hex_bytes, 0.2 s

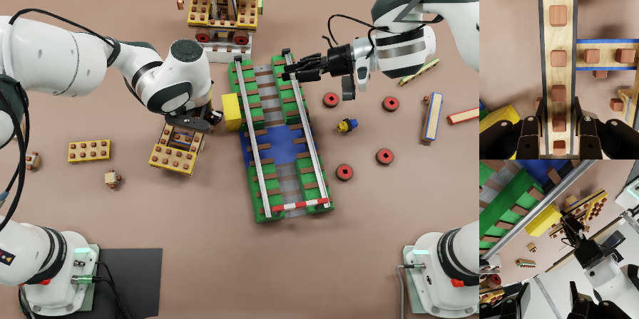R 121 816 559, -93 37 0, -22 -54 -81, 50. L -123 983 486, -1 100 -2, -96 -1 26, 32. Camera 1035, -1 94 35, 100 1 0

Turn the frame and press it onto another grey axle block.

8008008008008008006FC800800800800800800FFA
